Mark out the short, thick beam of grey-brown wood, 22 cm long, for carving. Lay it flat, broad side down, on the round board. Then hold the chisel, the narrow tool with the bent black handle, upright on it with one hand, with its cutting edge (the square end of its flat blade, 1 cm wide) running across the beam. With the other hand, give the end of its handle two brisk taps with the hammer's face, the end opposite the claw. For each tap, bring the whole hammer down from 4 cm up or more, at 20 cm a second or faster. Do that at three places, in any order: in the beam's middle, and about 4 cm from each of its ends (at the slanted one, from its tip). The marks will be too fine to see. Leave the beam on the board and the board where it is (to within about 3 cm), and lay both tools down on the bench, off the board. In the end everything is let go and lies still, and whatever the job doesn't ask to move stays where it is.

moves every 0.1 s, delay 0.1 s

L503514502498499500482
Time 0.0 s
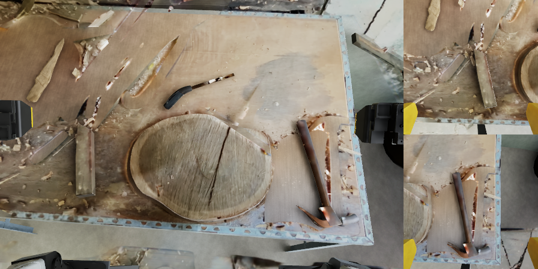C567 R583618307504588547600498495094 L404616314504586550600499494094

L506529505496498499482
L510550508494495499492
L512561508493493498500
L514568507491491498500
L513569507491490498500
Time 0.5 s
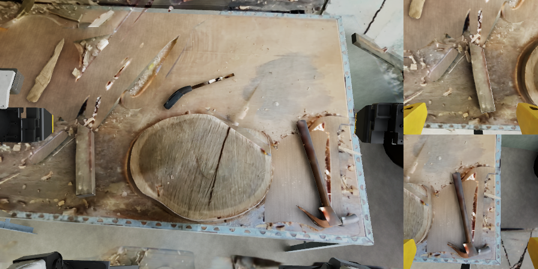C567 R583618307504588547600498495094 L408635318505590542600496496077

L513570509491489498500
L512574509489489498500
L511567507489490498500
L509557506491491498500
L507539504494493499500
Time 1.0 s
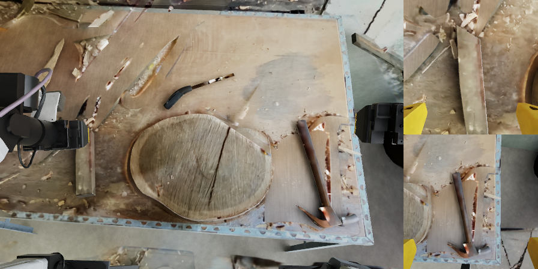C567 R583618307504588547600498495094 L414667322504596529600493507077

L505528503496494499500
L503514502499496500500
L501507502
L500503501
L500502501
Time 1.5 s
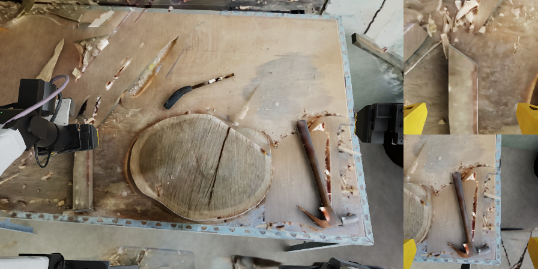C567 R583618307504588547600498495094 L415673323504596526599493512077

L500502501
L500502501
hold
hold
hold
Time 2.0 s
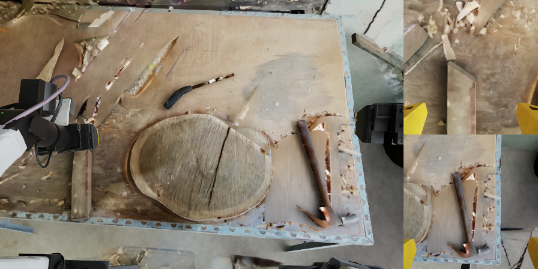C567 R583618307504588547600498495094 L415674323503596527599493512077

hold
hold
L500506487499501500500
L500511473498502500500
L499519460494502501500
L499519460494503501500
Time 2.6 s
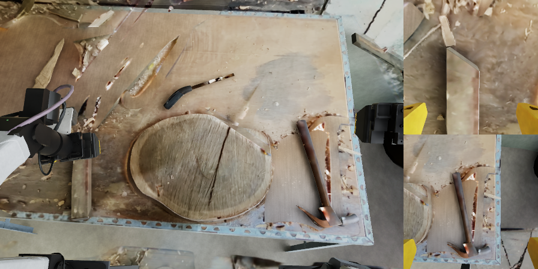C567 R583618307504588547600498495094 L415680314503598520599494513077

L499522469492503501500
L499525476489502501500
L499521486490502500500
L499521489490502500500
L500515492493502500500
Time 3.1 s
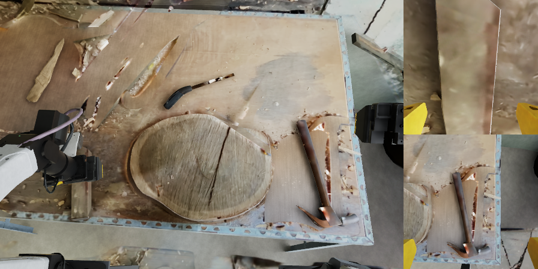C567 R583619307504588547600498495094 L415690304502600504599497513077

L500510495495502500500
L500504498497502500500
hold
hold
L500498501
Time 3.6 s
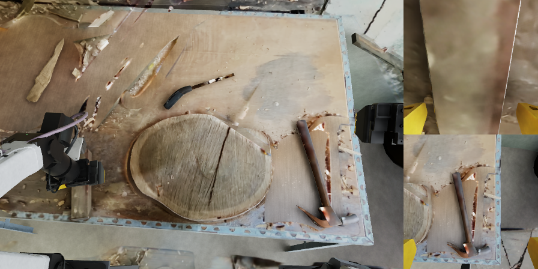C567 R583619307504588547600498495094 L415693302502600499599498513077

L500498502
L500498501
L500498502
L500498502
L500498501
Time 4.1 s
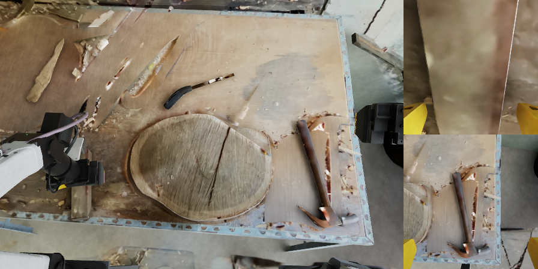C567 R583619307504588547600498495094 L415693302502600499599498511077

L500498502
L500498503
L500498503
L500498503
L500499503501500500460
L500499502501500500460
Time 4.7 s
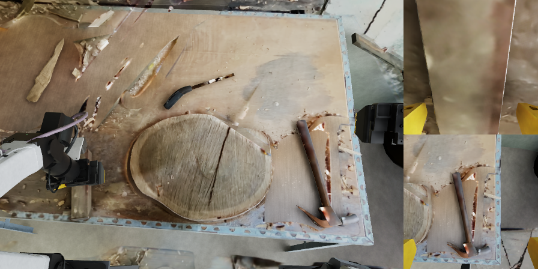C567 R583619307504588547600498495094 L415693303502600500599498511055

L500499501501500500460
L501499500500500499460
L501499500500500499460
L501499501501500500460
L505485502501507500490
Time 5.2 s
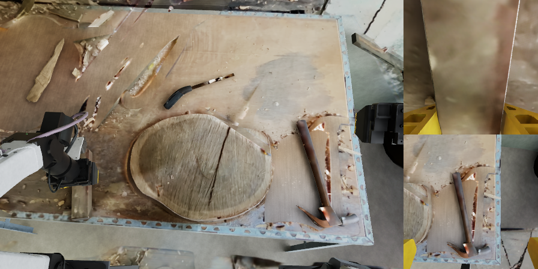C567 R583619307504588547600498495094 L415693303502600500599498511044

L510471502501513500490
L521459507503524499490
L530453513505532499490
L537464514505537499490
L540477512505538499490
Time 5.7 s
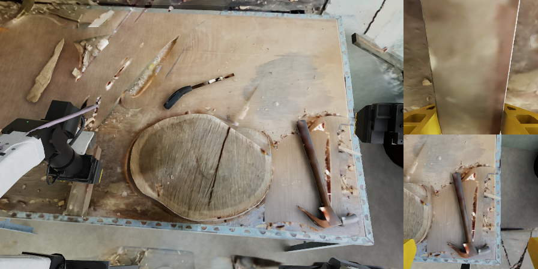C567 R583619307504588547600498495094 L424679304502600497598498481044

L542488508503538499490
L542495506500538500490
L543499507499539500490
L543501506499539500490
L543500506500539500490
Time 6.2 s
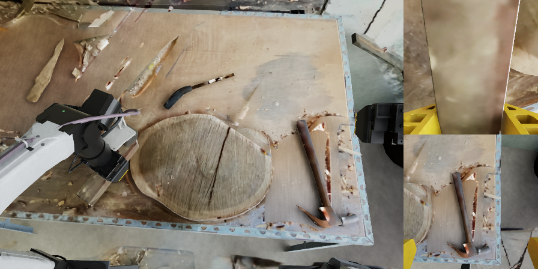C567 R583619307504588547600498495094 L442676309502600499576498434044

L543500506500539500490
L543500506499539501490
L544501506499540501490
L544501507500540500490
L544501507500540500490
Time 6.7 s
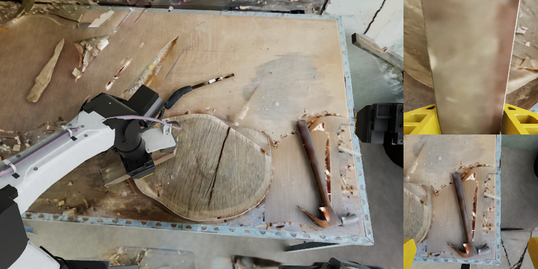C567 R583619307504588547600498495094 L462676313502600498533498406044

L544503506500540500490
L545506506500541501490
L541512505499537501490
L537517505499532501490
L527519503499524501490
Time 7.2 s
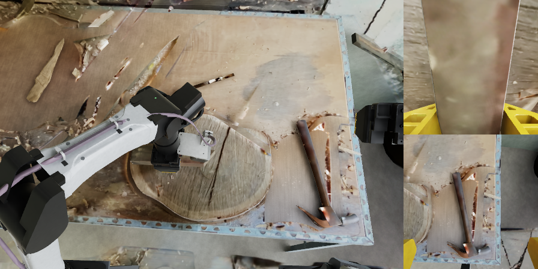C567 R583619307504588547600498495094 L479677316501600498489498401044

L519518501499518501490
L511511500499511501490
L507506501500506500490
L504503501500503500490
L503503500
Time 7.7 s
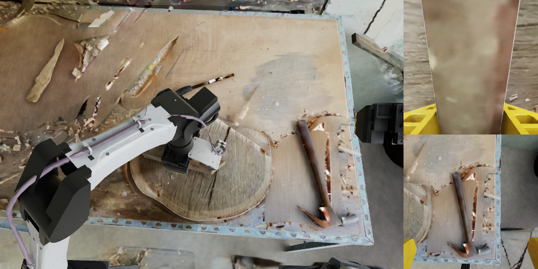C567 R583619307504588547600498495094 L484681317499600496471496404044

L503503501
L503504500
L502504499
L501503499
hold
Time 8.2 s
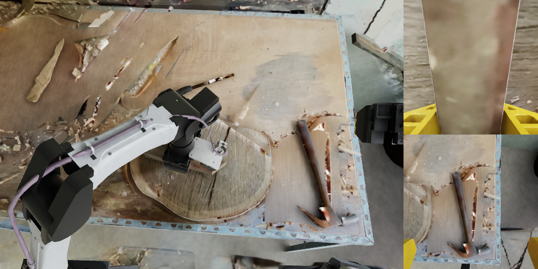C567 R583619307504588547600498495094 L485682317499600496470496405044

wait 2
L500507501
L500513500
L498516499
L495518495
L492517493498500502490
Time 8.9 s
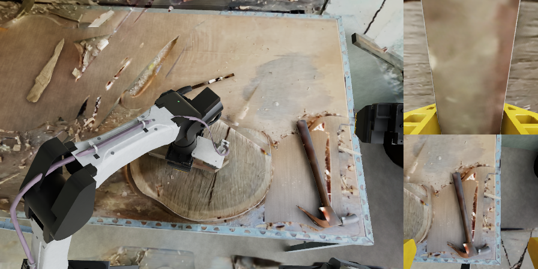C567 R583619307504588547600498495094 L487684319501600499470499405044

L492515493498500503490
L492511493497500503525
L493508493498500502525
L493508494498500502521
L493508493498500502500
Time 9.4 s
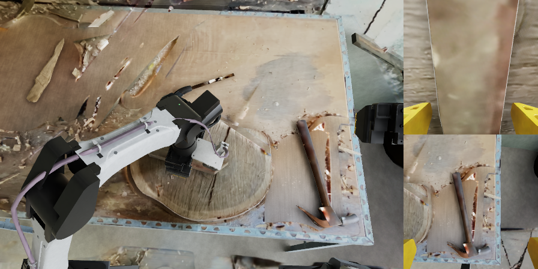C567 R583619307504588547600498495094 L487686319501600499470499405068

L493507493497500502500
L492507493497500503500
L494505495
L496504496
L497503497
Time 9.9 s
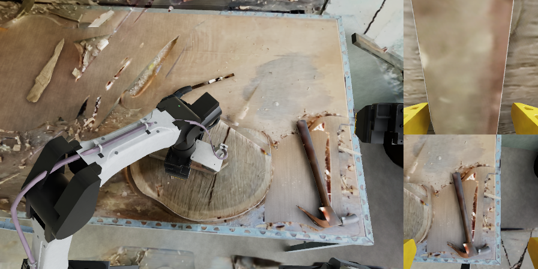C567 R583619307504588547600498495094 L486688318500600497470498405068

L498502498
L498501498
L499501499
hold
hold
hold
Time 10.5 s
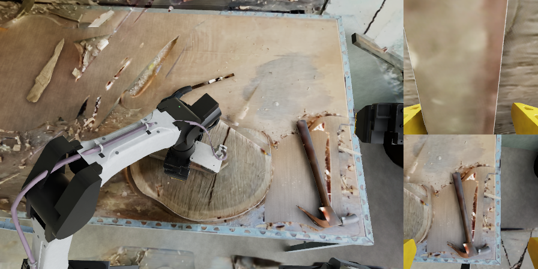C567 R583619307504588547600498495094 L485688317499600497470496405068

hold
hold
R499510499498499500461 L501483500
R498520498497499499461 L501467501
R497534497495497498482 L504451520504491494487
R496540495494497497500 L507442540508482489487
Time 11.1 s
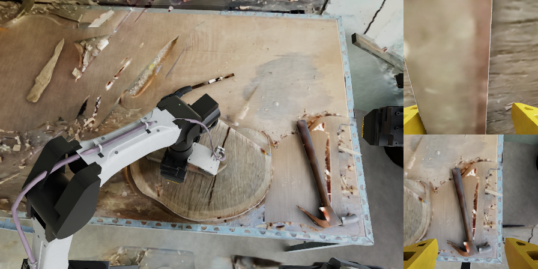C567 R583626307503590543600499496056 L484684315495600492470491405062

R494544494493495496500 L504456555509471485494
R494546494493495495500 L499473564509463484500
R495546494493495495500 L496489563507459484500
R496546493493495495500 L498497563505458484500
R496546493493495495500 L498499561504458484500
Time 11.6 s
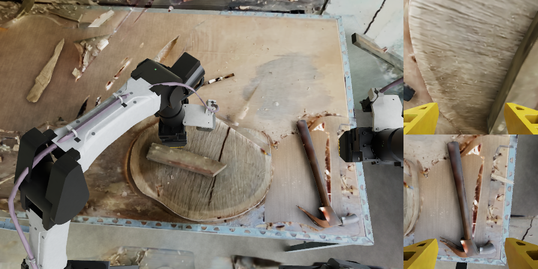C567 R580645305503595532600496501056 L481675336510599504505504400056

R496546494492495495500 L498497563505457484500
R496546494492495495500 L498494564505457483500
R497549495491495495500 L498493565506457483500
R497545495491495496500 L498493558505461484500
R497539495492495496500 L497493551504465486500
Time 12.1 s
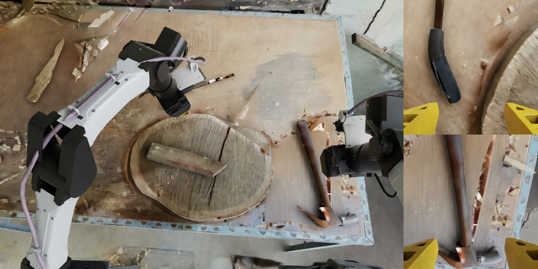C567 R578666303505597522600493507056 L478678359520596519554506416056

R498527497495496497500 L499492539504473488500
R499519498497497497500 L500490531504479490500
R500510500499497497500 L500489521503486493500
R500505500499498498500 L500488516504490495500
L499489512503493496500
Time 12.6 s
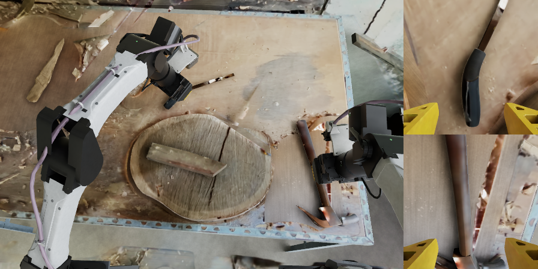C567 R578675301507598516599491510056 L477679369522594526575501434056

L499490511503495497500
L499490511503496497500
L499490510503496497500
L498492508503497498500
L499495506502498499500
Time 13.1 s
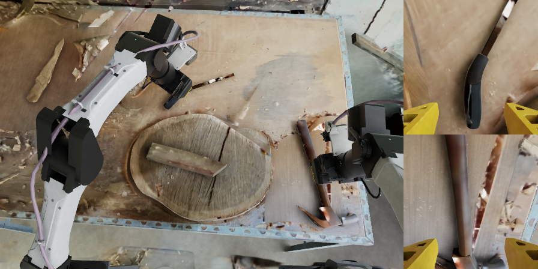C567 R578675301507599515599491511055 L477677371523593528577501436056

L500495504
L501496502
hold
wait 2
R498517496492499501500 L499516498497501502500
R497533492485499502500 L499531497494503503500
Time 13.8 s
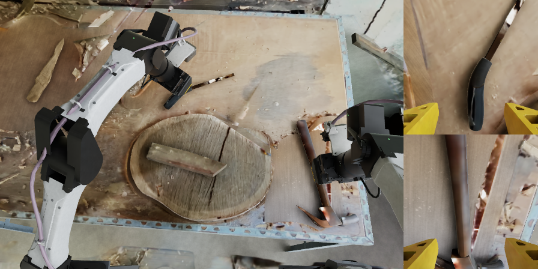C567 R578676301508599515599490511055 L477676372524592530578501437056

R497542487480499502500 L498543495492502504500
R498540484480500502500 L496548492491502505500
R498530487484500502500 L496538492492502504500
R499523489488500501500 L497528493494502503500
R499514493492500501500 L498519494496502502500
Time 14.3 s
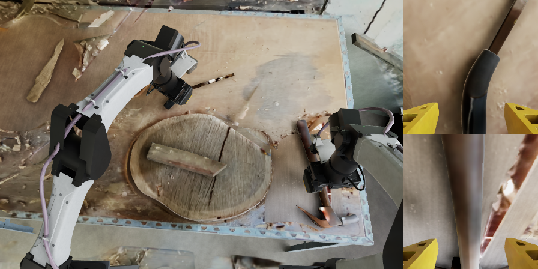C567 R577692295505599486599497514055 L476692370519596521578498437056

R500509495495500501500 L498513495497502502500
R500504498 L498508496498502501500
L498507496498502501500
L499507496498502501500
L499507496498502501500
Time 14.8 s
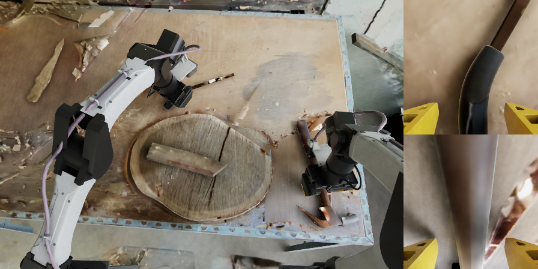C567 R577694294505598482599498515055 L476694370519596520578498437056

L499507496498502501500
L499506497498502501500
L499505497
L499503498
hold
L500498500
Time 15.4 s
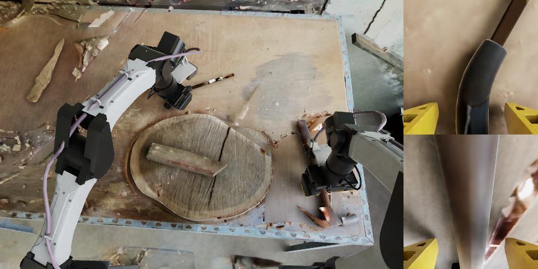C567 R577695294505598482599498515055 L476696369518597518577498436056

L501498500
L501498500
L501498500
L501498500
L500498500
L500498500
L500498500
hold
R500500501500500500460 L500498500500500500460
R500500501500500500460 L500498500500500500460
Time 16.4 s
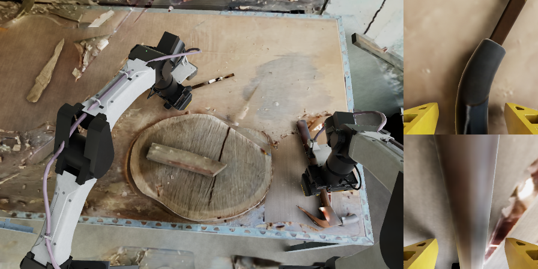C567 R577695294505598482599498515045 L476696369518597517577497436045

R500499502500500500466 L500498501500500500467
R500499502501500500479 L500498502501500500478
R500499502501500500479 L500498502501500500478
R500499501501500500479 L500499502501500500478
R500486505507500499490 L500483500503500499490
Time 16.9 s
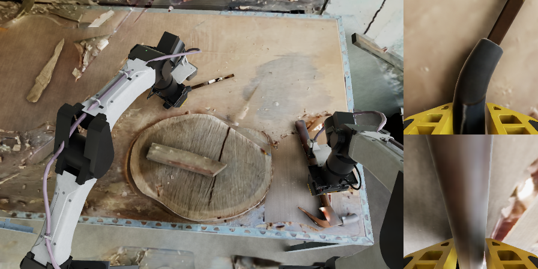C567 R577695294505598482599498515021 L476696369518597517577497436024

R499473509514499498490 L500468497504499498490
R497453515526501498490 L499448490500491490490
R495438519536502497490 L499429485497482483490
R491438517538506499490 L500419481493474477490
R488444516538510502490 L501421478489470475490
R485450514535514507490 L502434472483469475490
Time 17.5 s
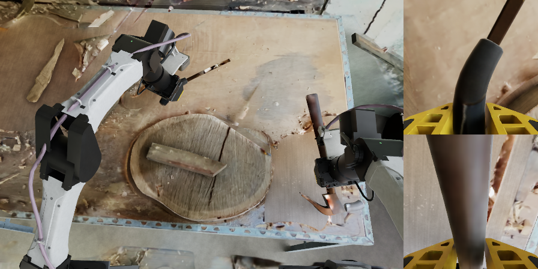C567 R575675301508597524599489510021 L474677365530594517586481452024

R483450515535515510490 L504445469479470475490
R481447517535516515490 L504452467476470476490
R479444518535515518490 L504453466475470477490
R476442519534515523490 L504451465475471478490
R473441519532513527490 L504450465474472478490
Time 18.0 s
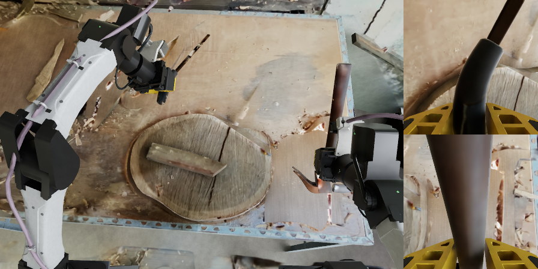C567 R568656309502577564600504492021 L473662354548587507588452495024

R469439519529511531490 L504451464472473479490
R467437519527510534490 L503454464470473480490
R464436518524507538490 L503457464469474482490
R463431518523506540490 L503459463467475482490
R460427517520503542490 L503460463466476483490
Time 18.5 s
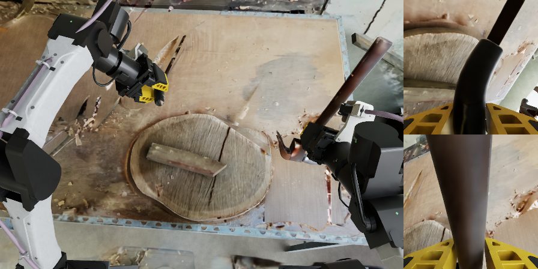C567 R555640318487555583591540488021 L472650344563578498573442537024

R457424518519501544490 L503461463465477484490
R454421518516498545490 L503462463465478485490
R452416517514496546490 L503463463464479485490
R449414515512493546490 L502464463463480486490
R447414513510491546490 L502465464462481487490
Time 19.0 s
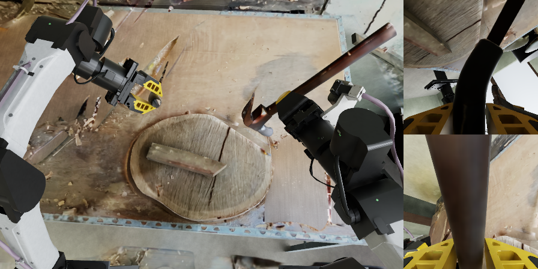C567 R534622328464529588556583496021 L472639332577563488546460579024

R443417511507488546490 L502467464461482488490
R440419508505486545490 L502469465461483488490
R434422506503484544490 L502470465460484489490
R430424503501482542490 L502472465460484489490
R435431499502483533490 L503475469464486490490
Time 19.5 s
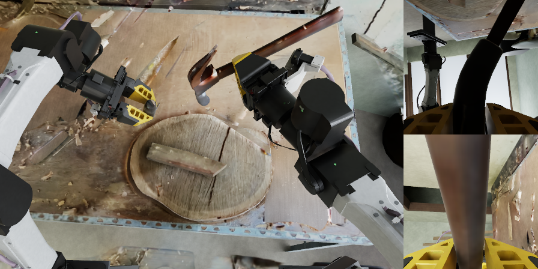C567 R505605336441508580510599497021 L472632321586547479524499597024

R444437495504485524490 L502476472467488492490
R462442492507489516490 L502479478474491493490
R475442491510493513490 L502483482479493494490
R491443490511496511490 L501486486486495494490
R499443490512498510490 L501487488490497495490
